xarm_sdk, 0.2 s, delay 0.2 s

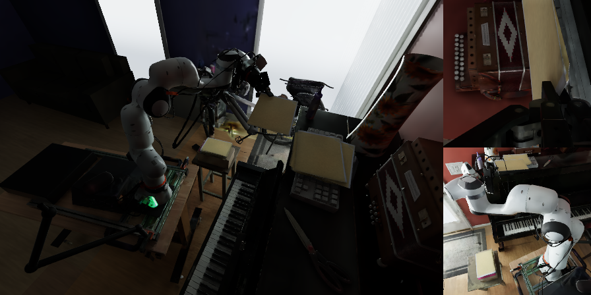R 208 -543 688, -80 -58 -13, 11 7 -99, 4. Camera -556 -518 1102, 69 17 -70, 23 -97 0
arm.set_servo_cartesian([208.2, -542.7, 688.0, -97.6, 0.3, 125.8])
arm.set_gripper_position(34)

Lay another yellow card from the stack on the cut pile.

arm.set_servo_cartesian([188.1, -598.4, 694.2, -99.3, -0.4, 122.2])
arm.set_gripper_position(0)
